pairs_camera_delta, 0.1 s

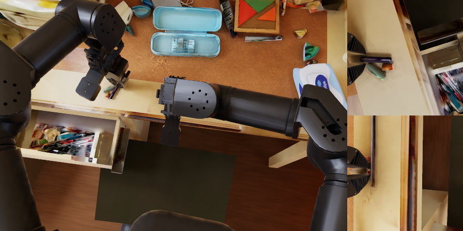R 9 -63 986, 5 -9 99, -99 -13 3, 9. L -171 -105 1003, 0 28 96, -89 -43 13, 15. Camera 950, 0 -28 -96

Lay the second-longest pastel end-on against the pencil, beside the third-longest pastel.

R: position x=+0 y=+0 z=+0 grip=+15 | L: position x=+0 y=+0 z=+0 rotation rx=+0.0 ry=-0.1 rz=+0.0 grip=-5
